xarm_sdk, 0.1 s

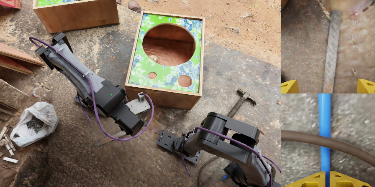R 6 -477 18, 13 -7 -99, -43 -90 1, 0. L -16 7 159, 19 -15 -97, -54 -84 2, 50. Camera -166 -124 866, 35 18 -92, 46 -89 0
right.set_servo_cartesian([5.6, -477.0, 18.1, 179.7, -8.2, -25.5])
right.set_gripper_position(0)
left.set_servo_cartesian([-16.3, 7.0, 158.8, 178.9, -14.0, -32.7])
left.set_gripper_position(459)

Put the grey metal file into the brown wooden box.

right.set_servo_cartesian([3.4, -469.6, 9.0, 180.7, -6.8, -25.6])
left.set_servo_cartesian([-45.6, 4.8, 91.2, 178.7, -11.9, -38.5])
left.set_gripper_position(452)
